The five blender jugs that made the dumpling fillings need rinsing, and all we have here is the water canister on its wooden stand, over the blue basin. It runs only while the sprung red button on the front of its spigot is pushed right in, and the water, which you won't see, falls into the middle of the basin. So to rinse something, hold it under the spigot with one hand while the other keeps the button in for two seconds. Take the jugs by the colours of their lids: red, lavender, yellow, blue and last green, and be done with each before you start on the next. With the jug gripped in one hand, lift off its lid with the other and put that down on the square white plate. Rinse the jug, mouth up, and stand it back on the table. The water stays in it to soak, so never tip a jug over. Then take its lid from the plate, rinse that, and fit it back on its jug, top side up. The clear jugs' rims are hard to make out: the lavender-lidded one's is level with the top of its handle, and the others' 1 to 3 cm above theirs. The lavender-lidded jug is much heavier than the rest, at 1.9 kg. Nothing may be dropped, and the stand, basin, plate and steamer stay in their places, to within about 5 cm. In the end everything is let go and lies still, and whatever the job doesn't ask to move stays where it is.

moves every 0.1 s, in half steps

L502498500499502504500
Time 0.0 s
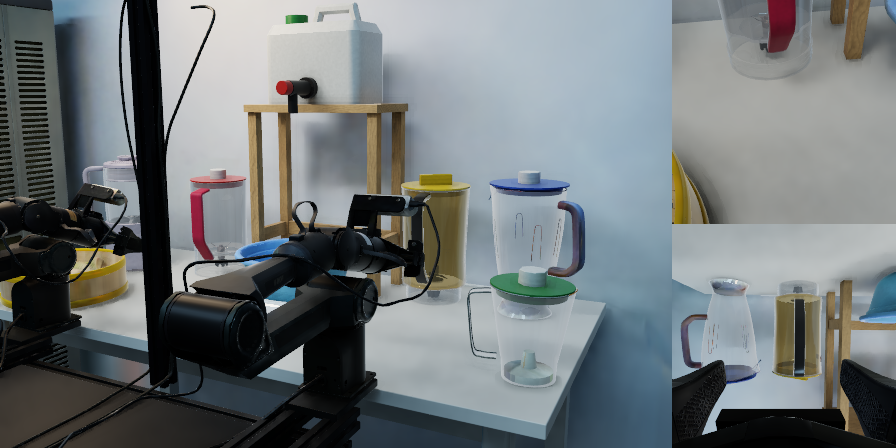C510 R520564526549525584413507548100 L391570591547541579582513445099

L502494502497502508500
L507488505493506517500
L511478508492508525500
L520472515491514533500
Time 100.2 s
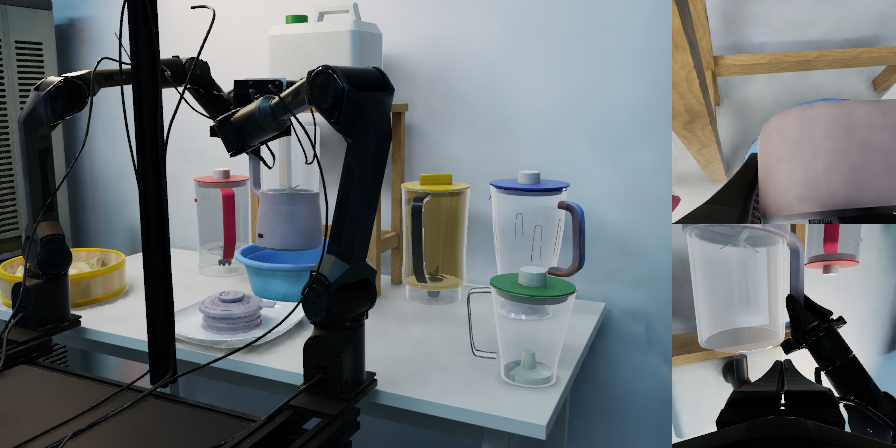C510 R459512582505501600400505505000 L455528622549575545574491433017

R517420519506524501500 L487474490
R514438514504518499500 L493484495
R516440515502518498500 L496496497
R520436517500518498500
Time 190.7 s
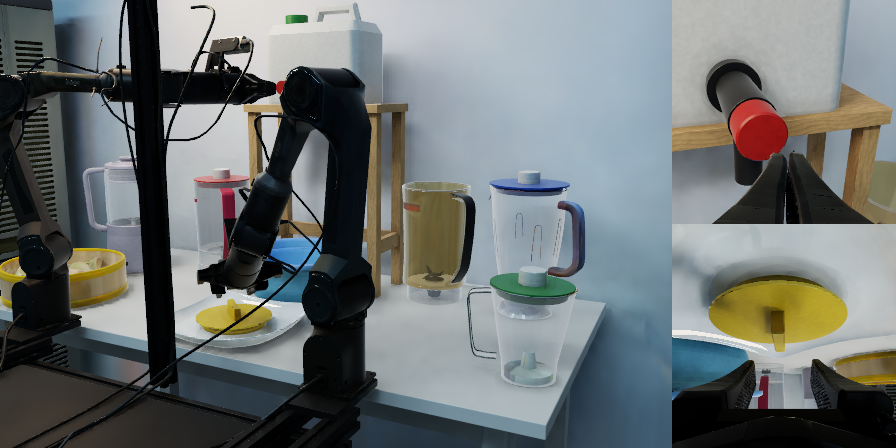C510 R449585549476559577406504467048 L469494590574503567567505426000

hold
hold
hold
hold
R500506502
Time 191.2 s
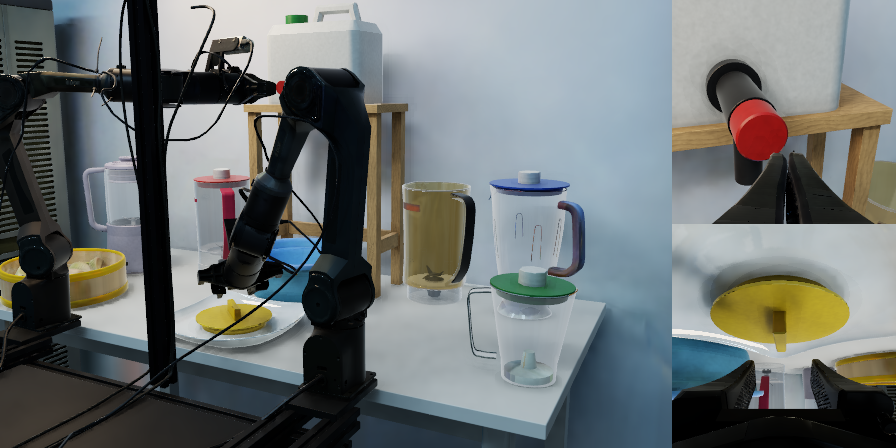C510 R449585549476559577406505467048 L469494590574503567567505426000

R499512506
R496524514
R491534519
R490538523
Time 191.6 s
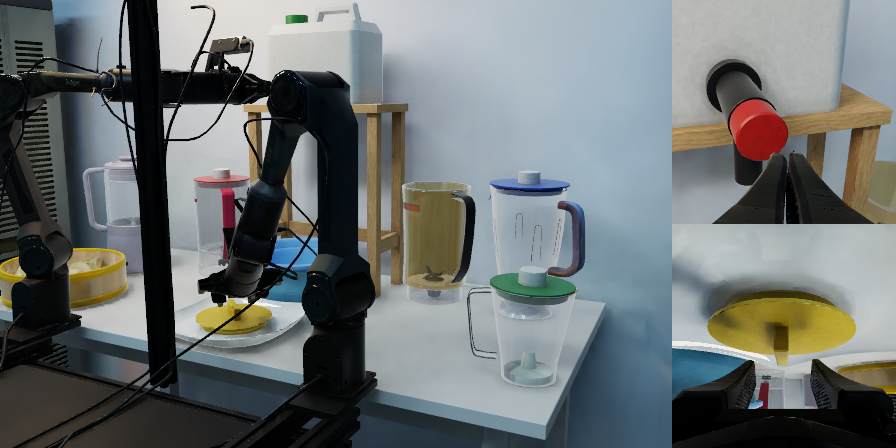C510 R449591551477560577406507467048 L469494590574503567567505426000

R488534524
R488524522
R489516520
R494506513502500502494
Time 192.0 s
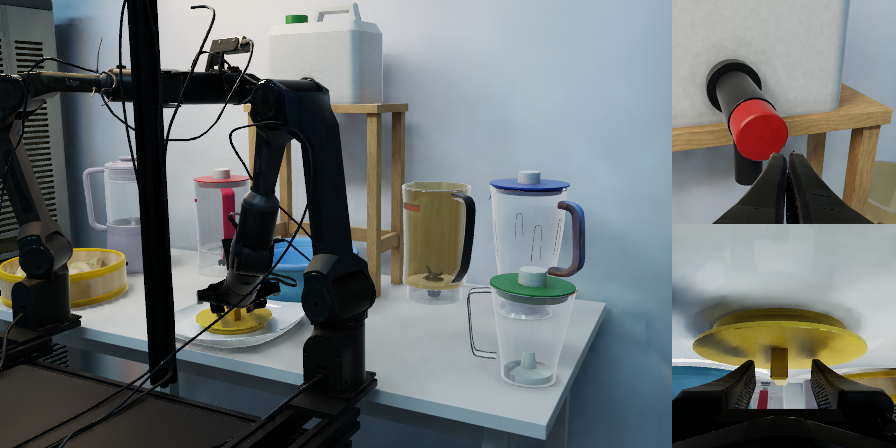C510 R447595554477560577406506467047 L469494590574503567567505426000

R497500508502500502494
R497498506
R497498504
R497498504
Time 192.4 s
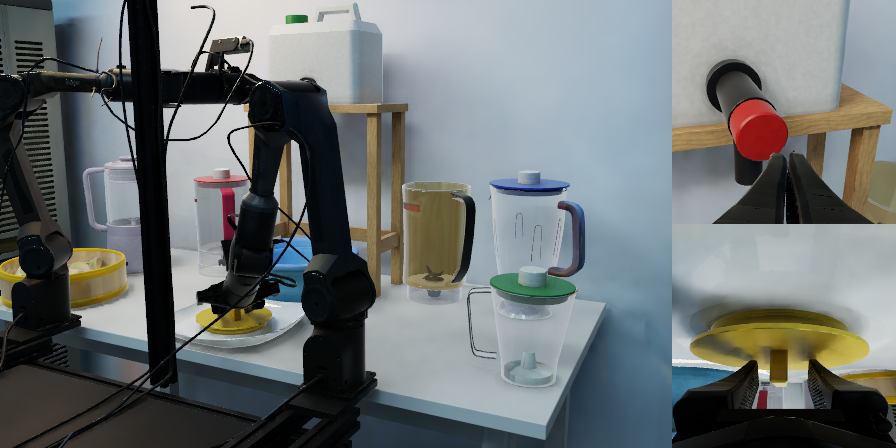C510 R447596554477559577406507467043 L469494590574503567567505426000

R497498504
R500498502502500502489
R500498502500500502489
R500500500500500502495
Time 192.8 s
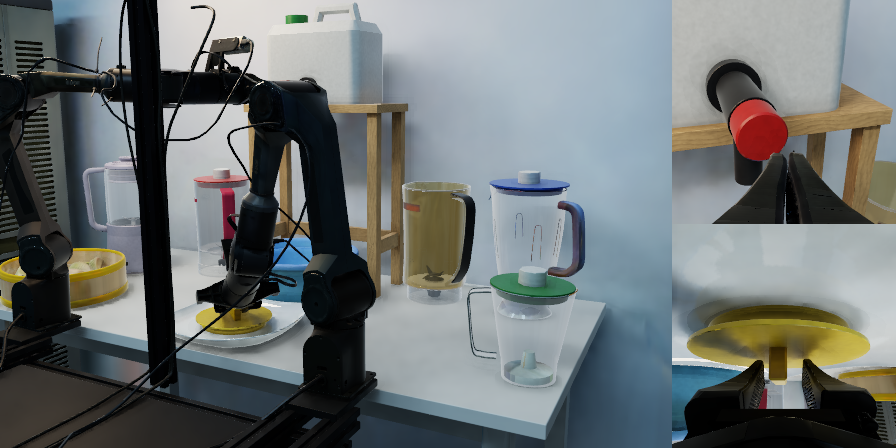C510 R447595555476559578406506467033 L469494590574503567567505426000

hold
hold
hold
R500500498500500500468
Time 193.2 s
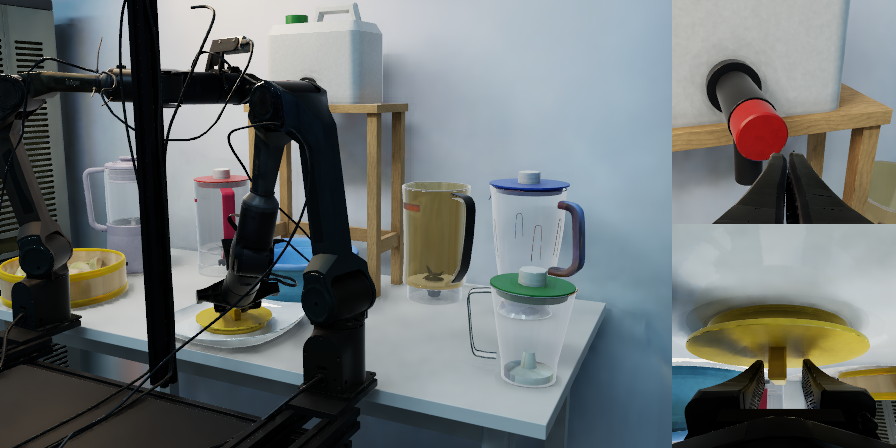C510 R447595555476558578406505467026 L469494590574503567567505426000

R500500498500500498468
R502500498500500498482
R502502498500500500489
R502502500500500500489
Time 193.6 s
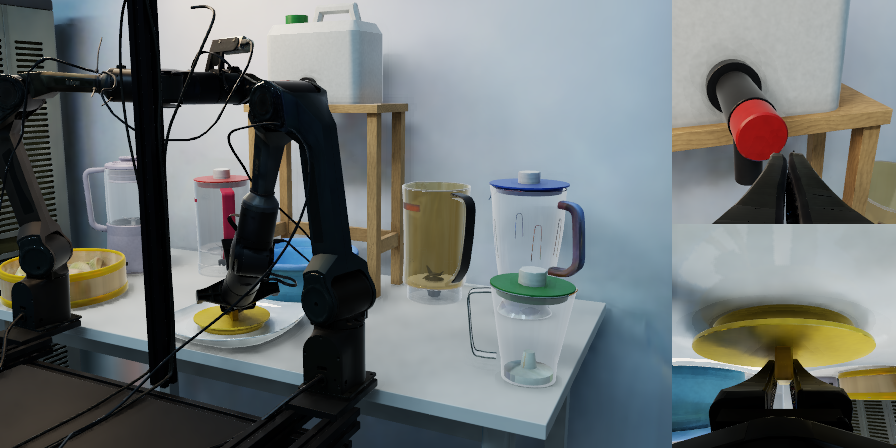C510 R447595555476558578406505467012 L469494590574503567567505426000

R500500498500500500489
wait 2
R502488500
R502476500
R500460500
R500446500
R491444505500490500490
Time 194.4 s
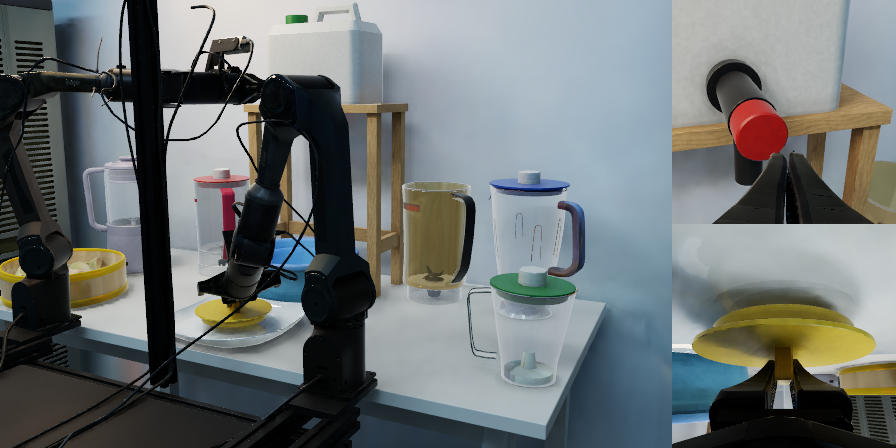C510 R448590554477559577406506467012 L469494590574503567567505426000

R483446507502480502490
R478438513502468502490
R475428516504462501490
R483414528504468501490
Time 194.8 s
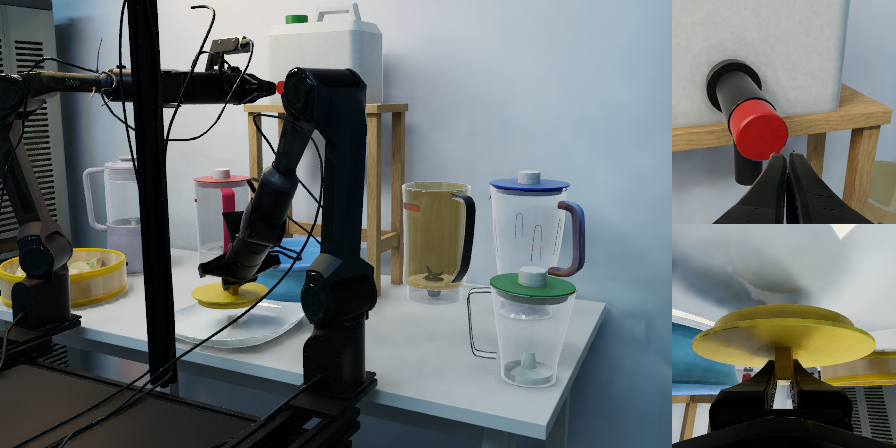C510 R446582556465560572412505453012 L469494590574503567567505426000

R492410535504476499490
R499424530504486499490
R514432541502498500490
R526436551502508500490
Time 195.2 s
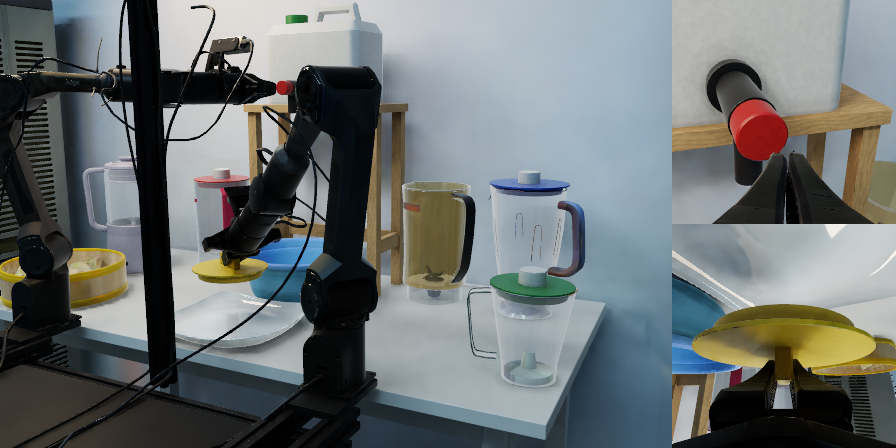C510 R446573561461560570415506447012 L469494590574503567567505426000

R535432562502514500490
R525446546502510500490
R529450549502514500490
R536452554502516502490
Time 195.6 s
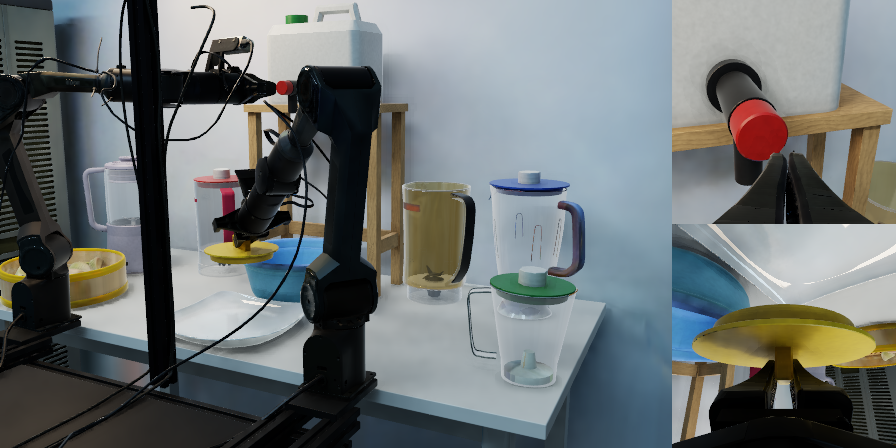C510 R451566570466560572412506454012 L469494590574503567567505426000

R544448568502522502490
R531462549502516500490
R535466550500518500490
R542466557500520498490
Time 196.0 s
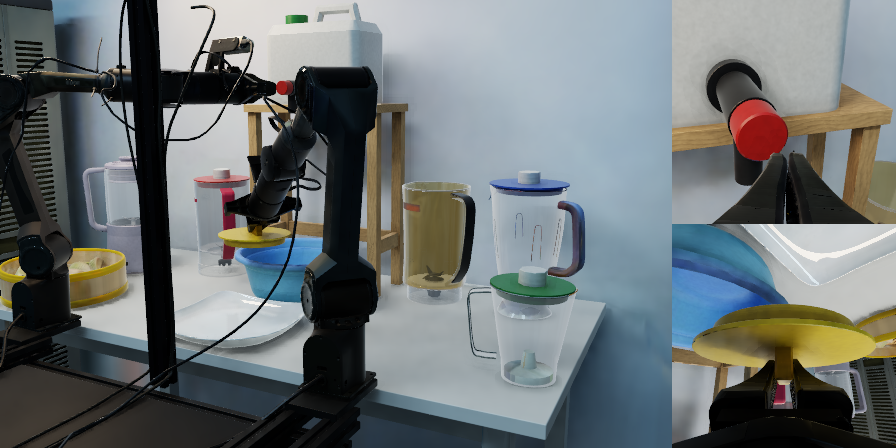C510 R457561578473560575407505463012 L469494590574503567567505426000

R552460569500524500490
R539468551500518500490
R541470549502520498490 L503500505
R546470554500524500490 L505498509
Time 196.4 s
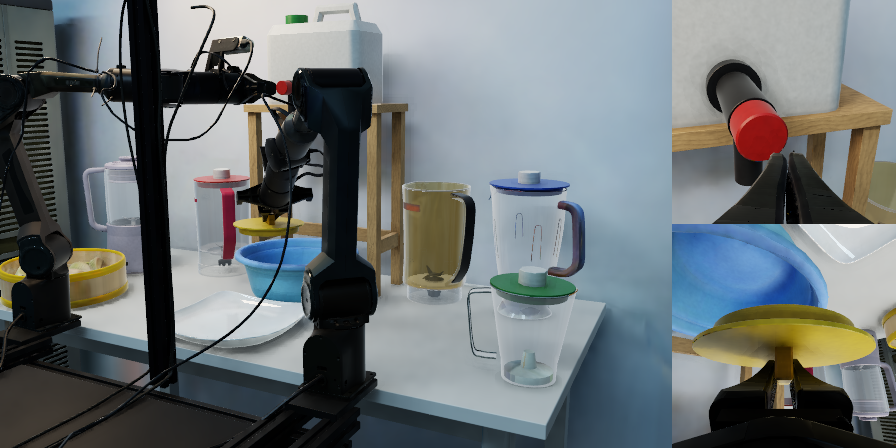C510 R463557587482561577404505474012 L469494590574503568567505426000

R553466561502528500490 L506500511
R540470545502522498490 L507502509
R535472538502520498490 L512504514
R533474536502518498490 L518504517
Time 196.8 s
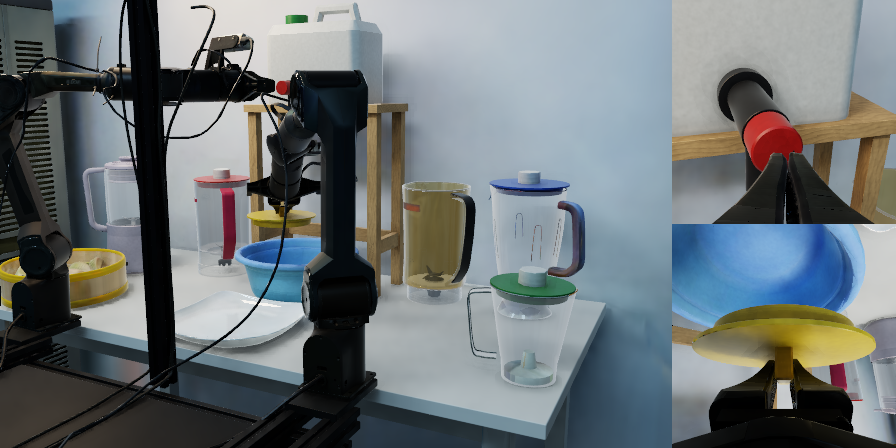C510 R468555594490561579401505484012 L468493592573502569569504427000

R535474536504518501490 L521506520
R530478529504516499490 L522510514
R523480522504512499490 L522510514
R520480515502510498490 L520510515
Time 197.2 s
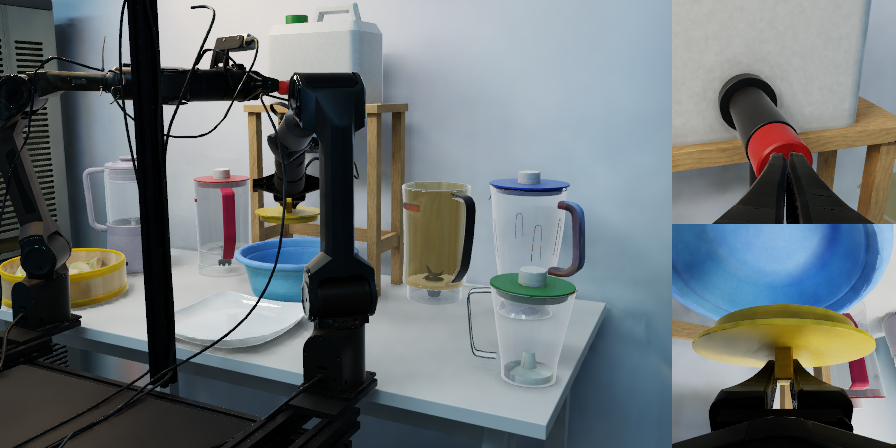C510 R472554599497560580400505493012 L470492596573502569569505427000

R516480515502508498490 L520508517
R516480513504508499490 L520508515
R515482510504506499490 L519508511
R513484508 L518510513
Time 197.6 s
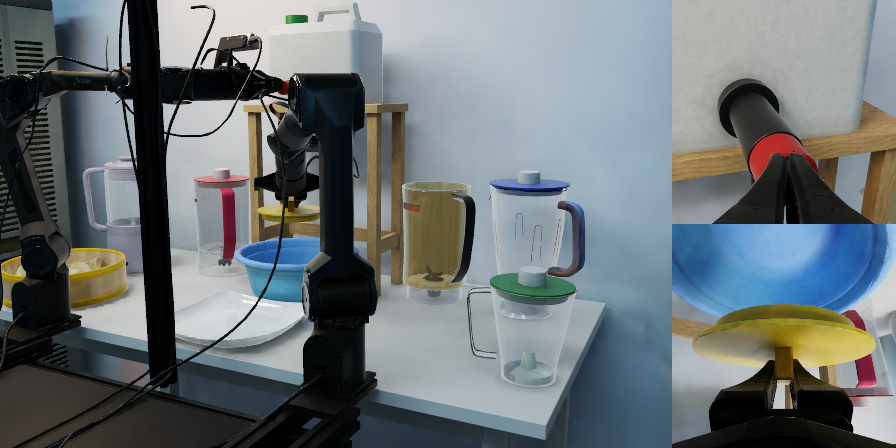C510 R473553600499560580400505495012 L471492598573502568568504427000

R511484508 L518510517
R509482507 L516512515
R509482506 L513512510
R508486503 L511512506
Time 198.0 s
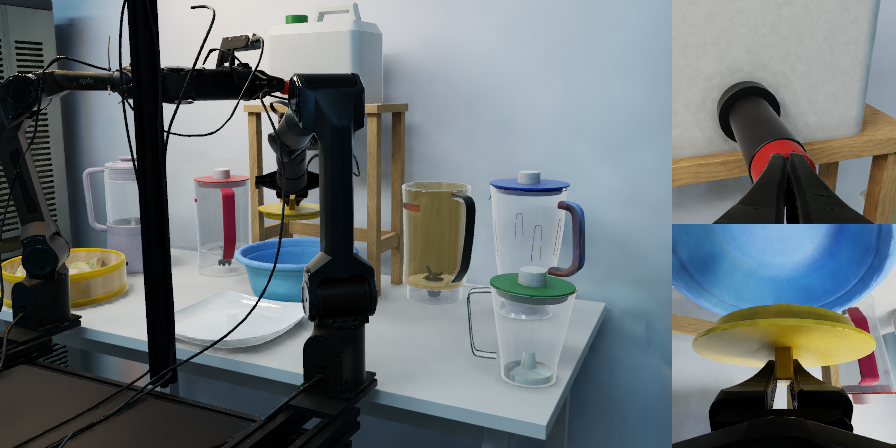C510 R474552601500559581400505496012 L472492599573502568568504427000

R506490501 L511512506
R502492500 L511512506
R502494500 L511512506
R500496500 L509512506
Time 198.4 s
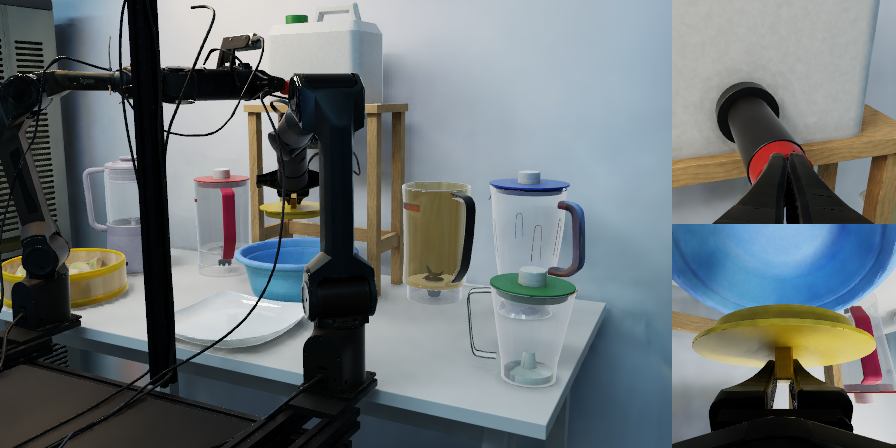C510 R475552601500559581400506496012 L473492599574502568568504426000

L507510505
L505510505
L505510507
L505510507
L505510507
L505510507
L505510507
L505510507
L505510507
L505510507
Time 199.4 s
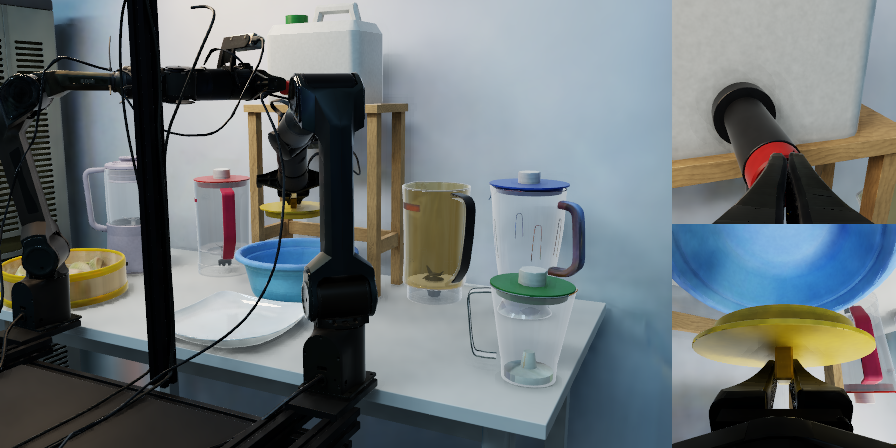C510 R475552601500559581400506497012 L473492599574502567567504426000

L505510507
L505510507
L505510507
L505510507
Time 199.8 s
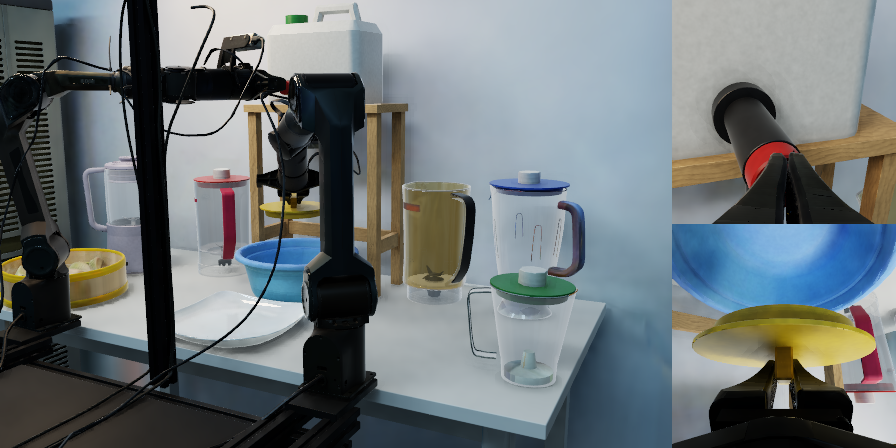C510 R475552601500559581400506497012 L473492599574502567567504426000

L505510507
L505510507
L505510507
L503510507
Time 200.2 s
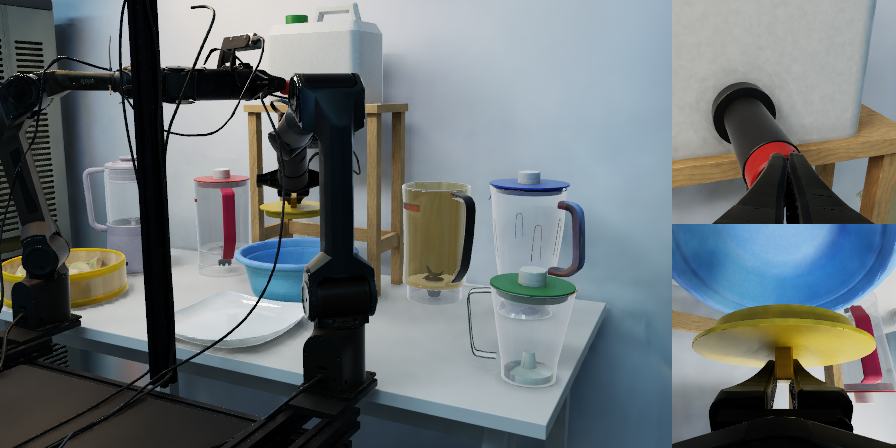C510 R475551601500559581400506496012 L473492599574502567567504426000

L503510507
L505510507
L505512507
L505510507
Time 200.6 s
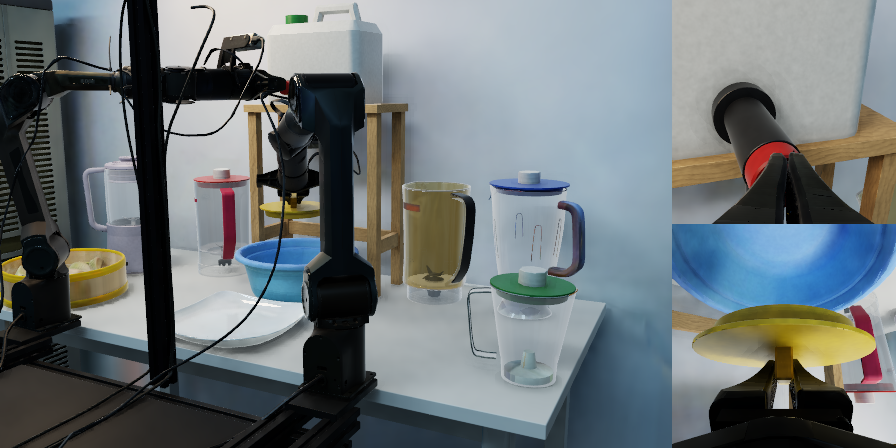C510 R475551601500559581400506496012 L473492599574502567567504426000

L505510507
L505510507
L505510507
L503510507
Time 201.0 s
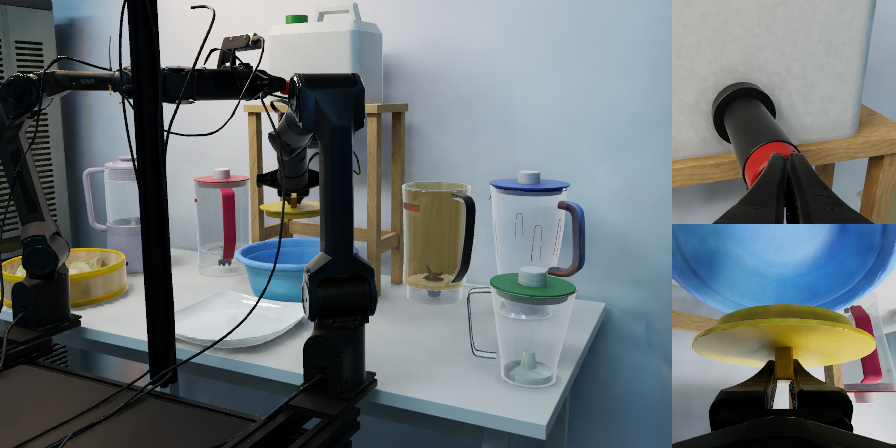C510 R475551601500559581400506496012 L473492599574502567567504426000

L505510507
L505510507
L503510507
L505510507
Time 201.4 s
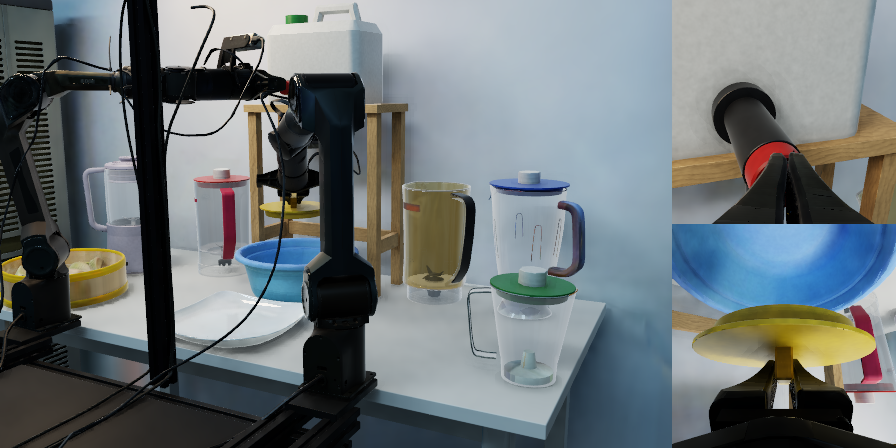C510 R475551601500559581400506496012 L473492598574502567567504426000

L500510500
L497510495
L490512484
L484512471
R509496493498504502490 L477512464
R521492485496508501490 L469510465
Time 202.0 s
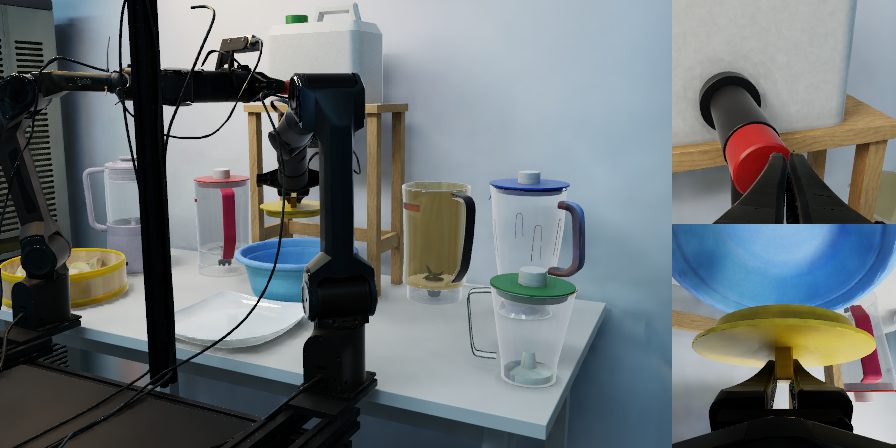C510 R475551601501559581400506497012 L472493594575503566566505425000

R543486470494514501490 L470506471
R563482457490520500490 L473502478
R555490462490516500490 L478500486
R557494458488518502490 L483502491
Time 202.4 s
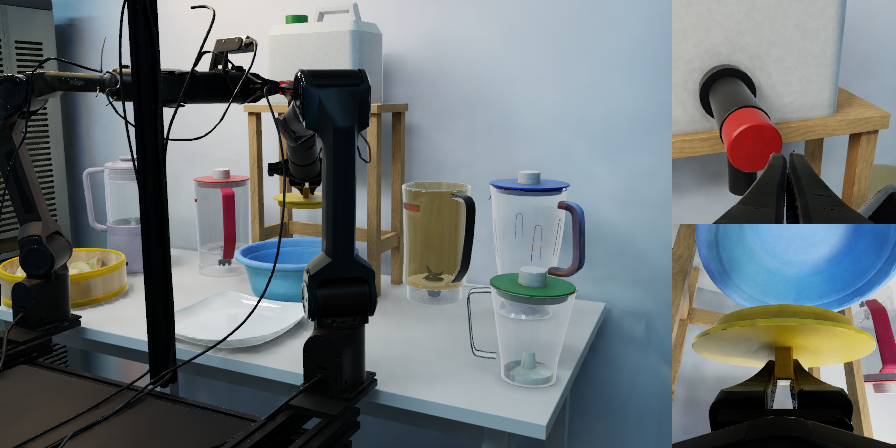C510 R483546596507560579400505505012 L470494591574502567567505426000

R560494453487518504490 L485502496
R569492446485520504490 L486502496
R551496457488516502490 L486502496
R551496457488514502490 L486500496
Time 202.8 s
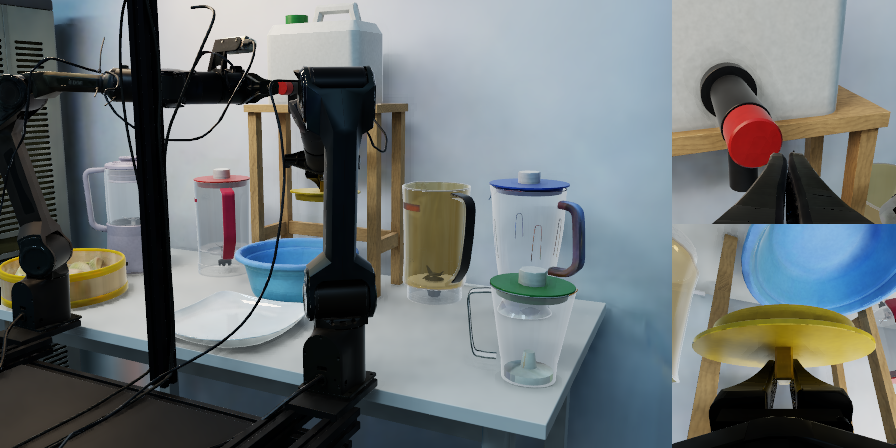C510 R492542589513564576401504514012 L470494591574503567567505426000

R558494454488516502490 L488500498
R569488448488516502490 L494500499
R551494461489512502490
R552492466490512500490
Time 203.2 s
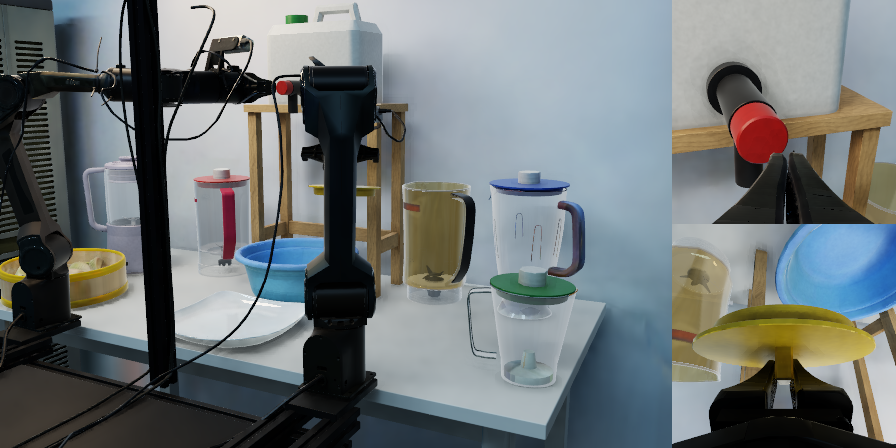C510 R502539583519568571402505521012 L469494590574503567567505426000

R558486467492512501490
R571478463492512499490
R553482472494508499490
R555482484494506497490
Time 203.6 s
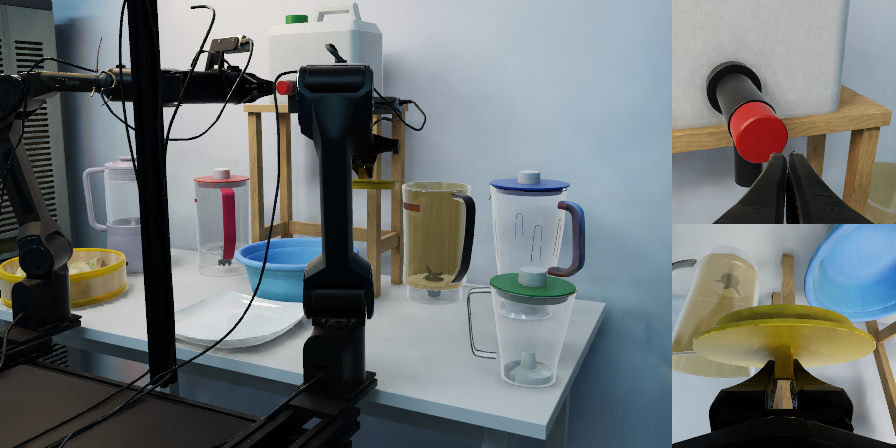C510 R512536578523569568404506527012 L469494590574503567567505426000

R564480494497506495490
R578476496497506495490
R555486499496504497490
R554496515494504499490
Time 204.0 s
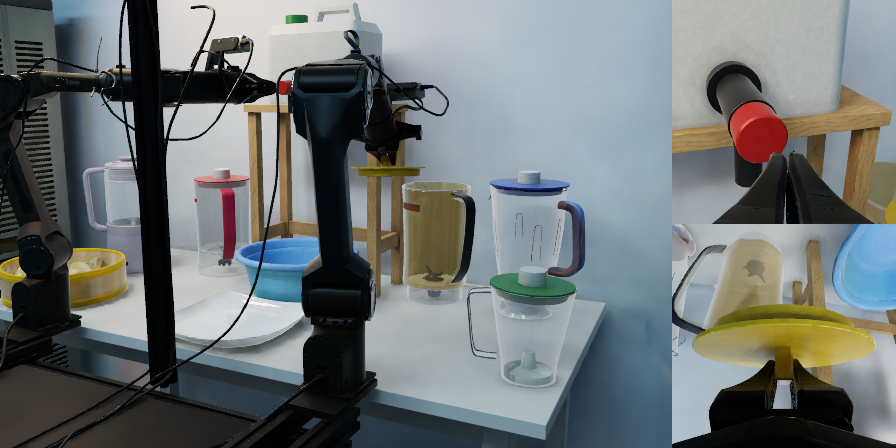C510 R523530577528568568405510529012 L469494590574503567567505426000

R560504530494506499490
R575504540496506499490
R552508528
R547512538495504505490
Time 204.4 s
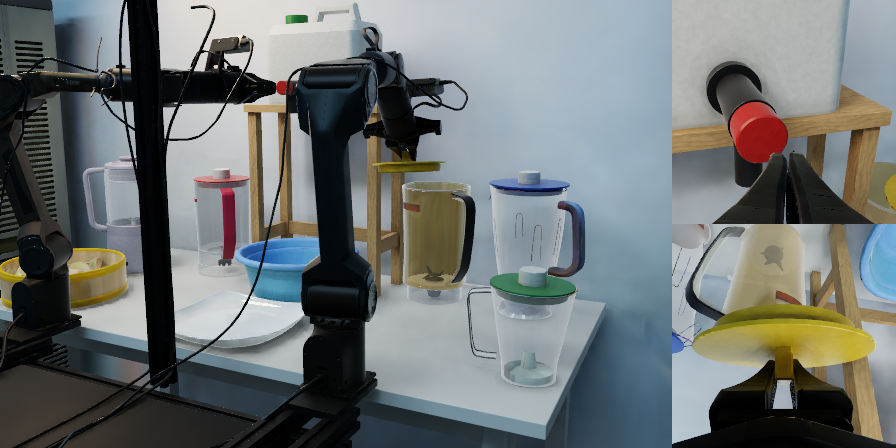C510 R533528582531568567406511532012 L469494590574503567567505426000

R549512550497506508490
R556512557496508510490
R544516543495506507490
R535520536495506507490
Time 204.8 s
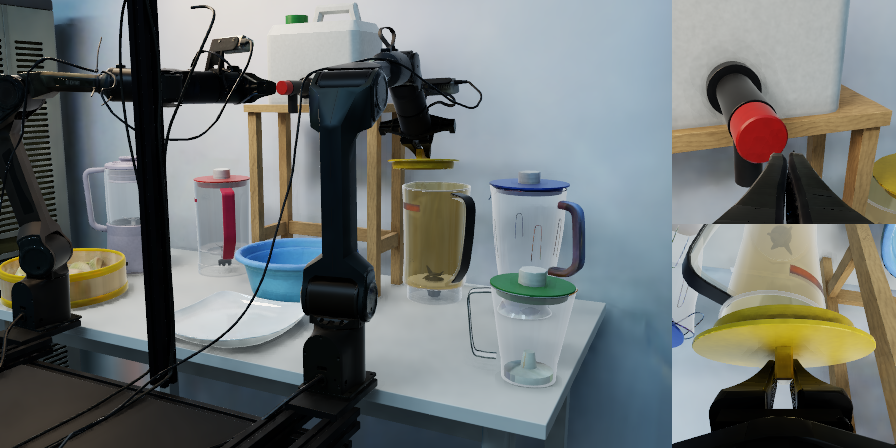C510 R541528590532569565407510535012 L469494590574503567567505426000

R527520533495504507490
R525520532495504507490
R522522528495504507490
R519520521495504507490
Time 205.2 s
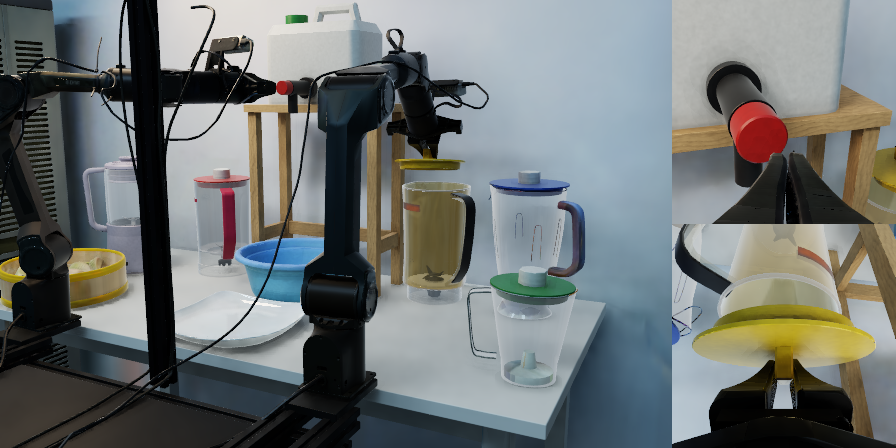C510 R545529594532570564407509537012 L469494590574503567567505426000

R516520517495504507490
R514520516495504507490
R512520516497504506490
R512520516497504506490
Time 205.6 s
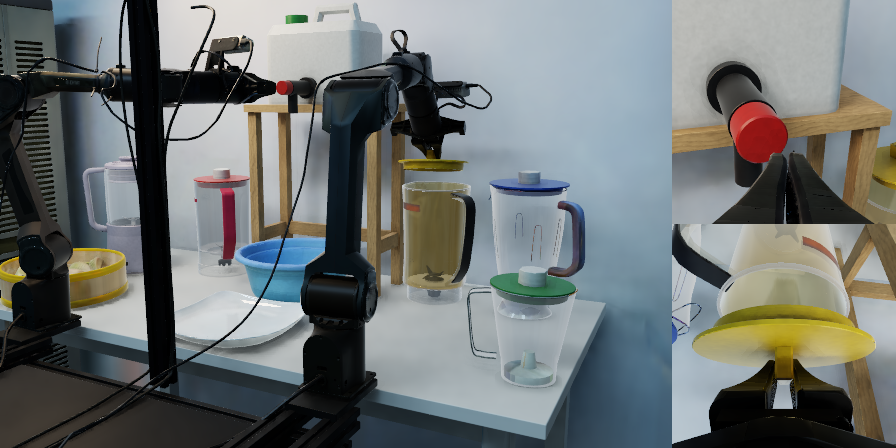C510 R547530597532571563408508537012 L469494590574503567567505426000

R512520514497504508490
R510518512497504506490
R507516507497502506490
R503516505497502506490
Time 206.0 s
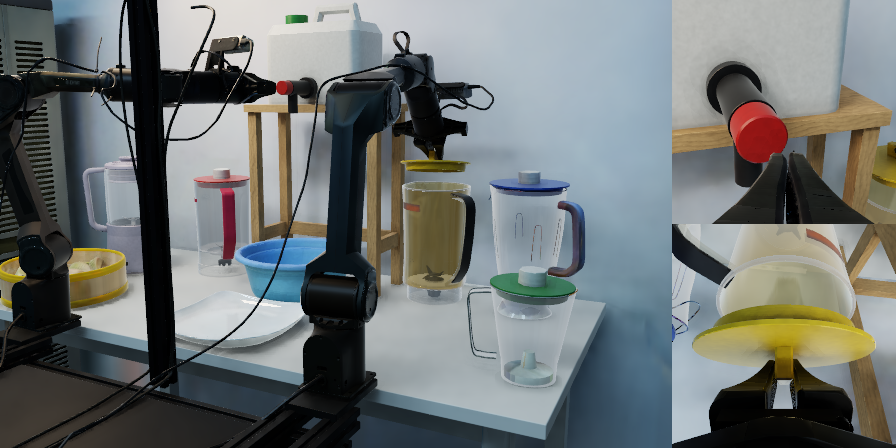C510 R548530598532571563408508538012 L469494590574503567567505426000

R502516502497502506490
R502516502497502506490
R502516502497502506490
R502514502
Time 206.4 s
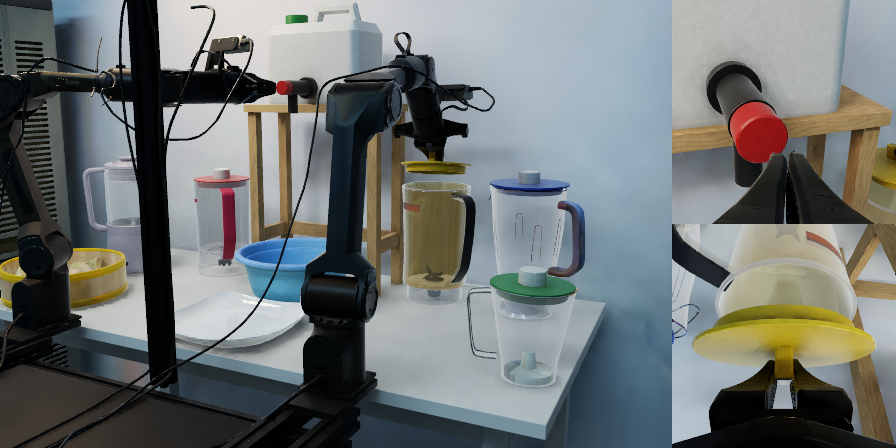C510 R548531598531572562408507538012 L469494590574503567567505426000

R500508502
hold
hold
hold
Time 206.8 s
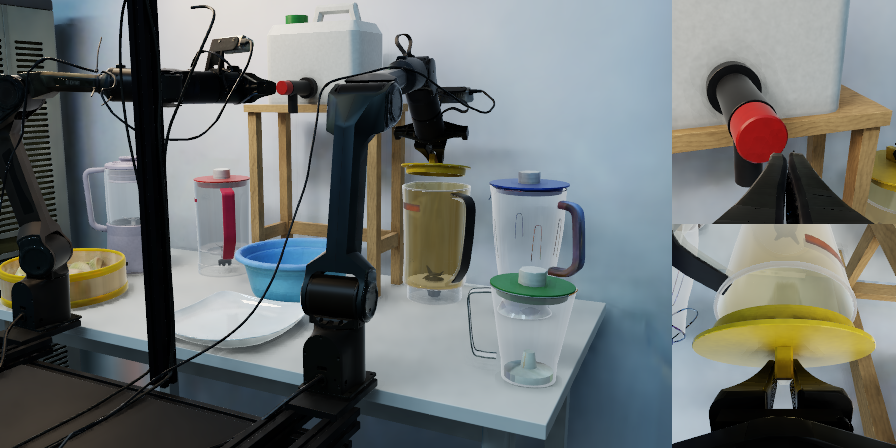C510 R548532598531573561408507538012 L469494590574503567567505426000

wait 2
R500512502498500502490
R500522502
R500530502
R500534502
R501534508
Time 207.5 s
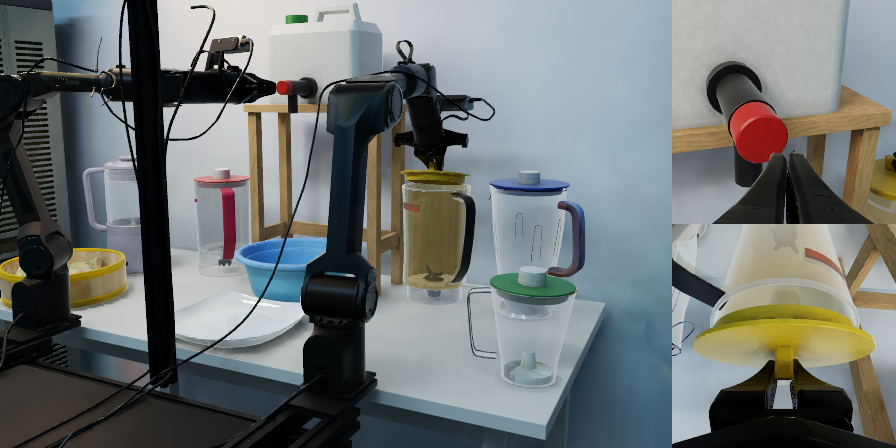C510 R548537598530575559408506538012 L469494590574503567567505426000

R504530513
R504520511
R504512513
R504506513
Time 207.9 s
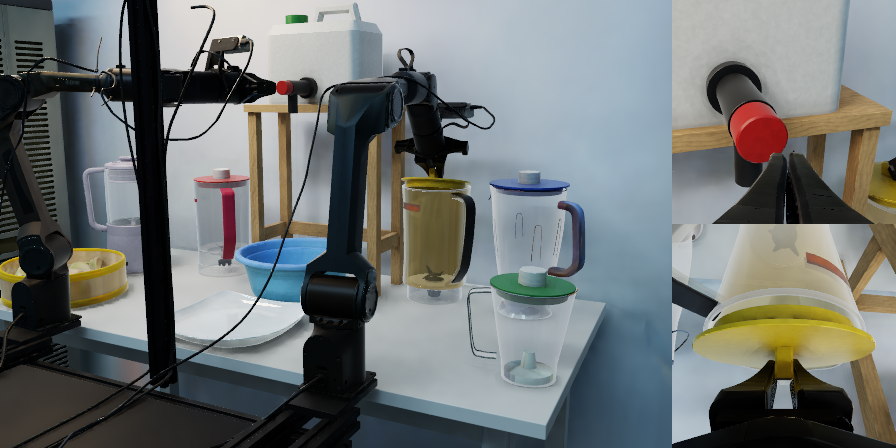C510 R549540599530574560408506539012 L469494590574503567567505426000

R504502513
R506500515
R502504512507500497490
R501506508513500494490
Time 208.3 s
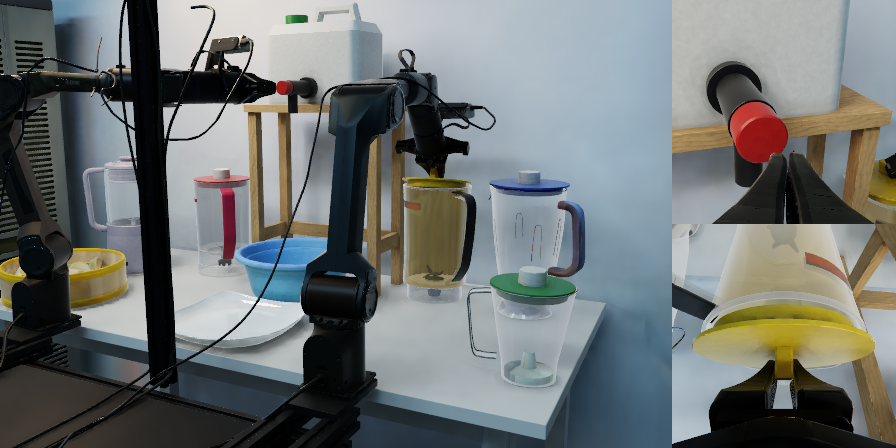C510 R549540601530573561408505539012 L469494590574503567567505426000

R499510504520500491490
R498510500522498489490
R498512502522498487490
R500512502522498487490
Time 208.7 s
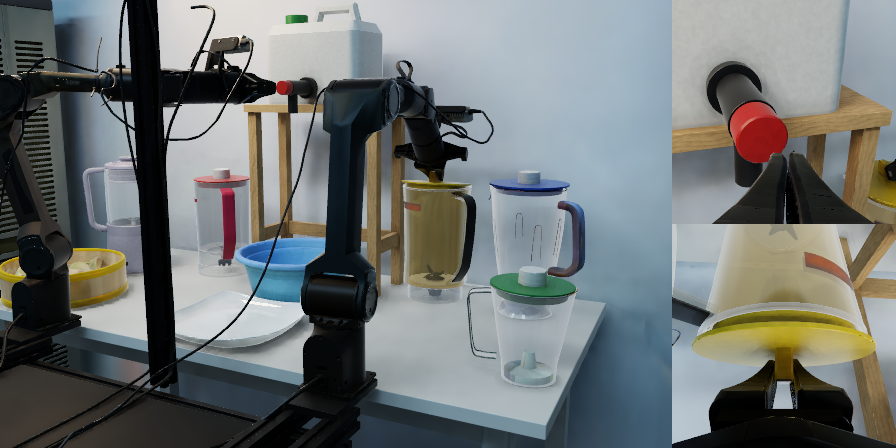C510 R549540601534564569409505540012 L469494590574503567567505426000

R498512498513500492490
R497508493505498495490
R495508493
R497508493
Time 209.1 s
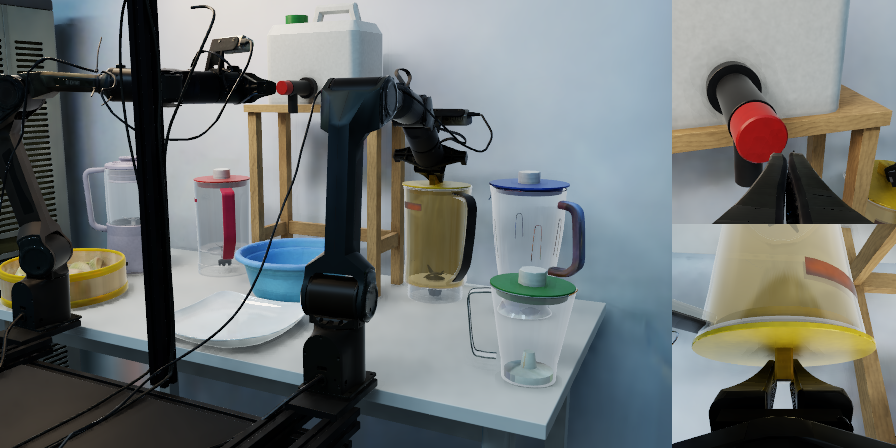C510 R549541601535560572409505540012 L469494590574503567567505426000

R497506493
R497506495
R497506495
R499506496
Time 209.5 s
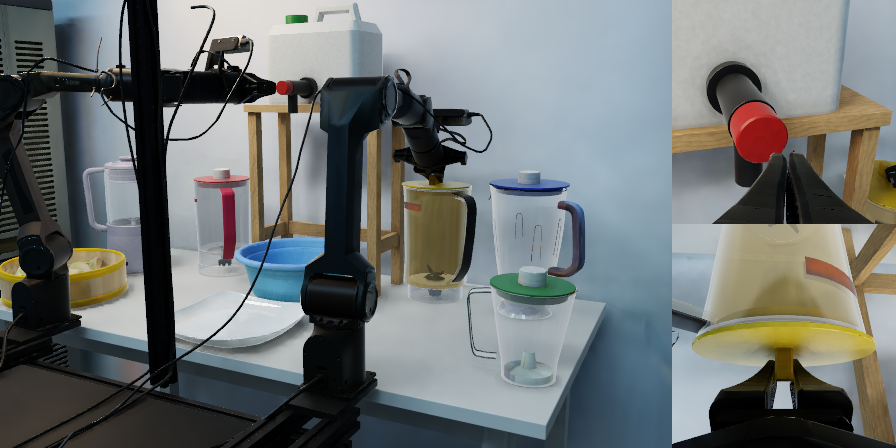C510 R549541601535559572409505540012 L469494590574503567567505426000

R498506498
R498506498
R498506498
R498504498
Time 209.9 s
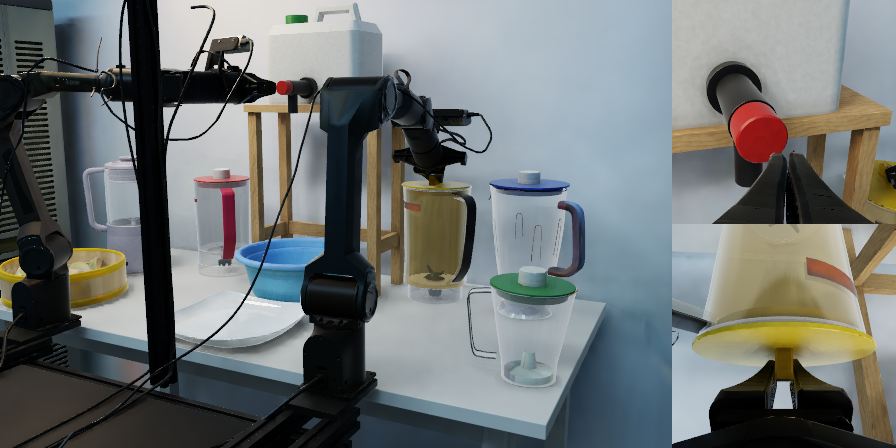C510 R549541601535559573408505540012 L469494590574503567567505426000

R498504498
R498504498
R500504498
R500504498
R500504498
R500504498
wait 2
R500504498498500500526
R498504500498502502526
R500502500500502500519
R501492506
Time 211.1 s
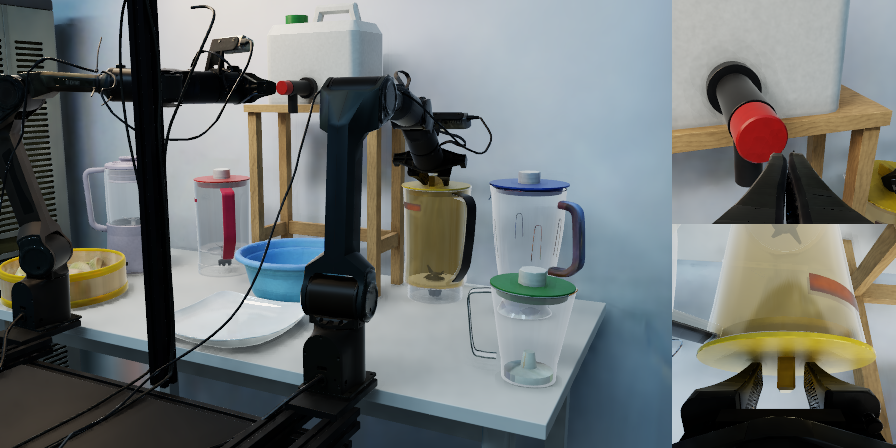C510 R549543599535562571408507540036 L469494590574503567567505426000

R499478504
R496468497
R493452491
R490434486
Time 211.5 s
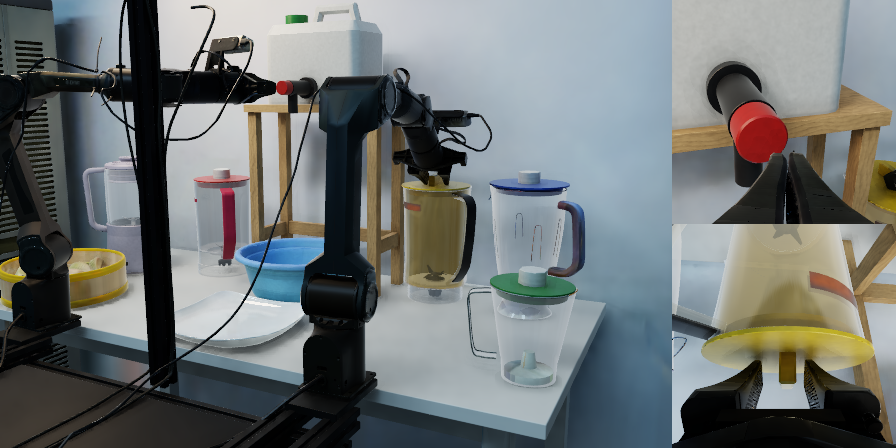C510 R549541598535562570409507540036 L469494590574503567567505426000

R504428464502500500500
R515434444500500502500
R515454454
R524470449498500502500
